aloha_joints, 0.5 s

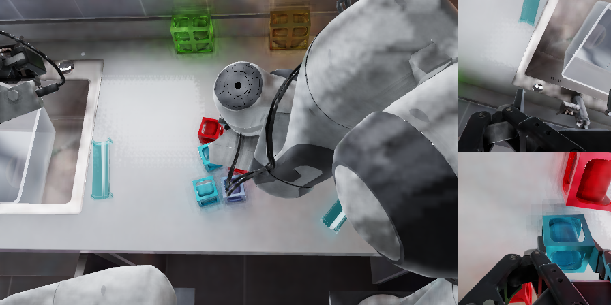R joints 39 12 -10 -149 -45 167 84, 399 10 48, 25 -7 -97, 22 98 -1, 45. L joints 16 -44 10 -158 8 132 -4, 349 402 313, 27 11 -96, -39 92 0, 88. Camera -2 2 912, 37 7 -92, 2 -100 -7
[0.273, -0.766, 0.179, -2.763, 0.138, 2.305, -0.071, 1.00, 0.680, 0.201, -0.172, -2.595, -0.780, 2.911, 1.467, 0.51]

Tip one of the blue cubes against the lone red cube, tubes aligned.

[0.273, -0.766, 0.178, -2.763, 0.138, 2.305, -0.071, 1.00, 0.378, 0.197, 0.125, -2.499, -0.106, 2.700, 0.462, 0.05]
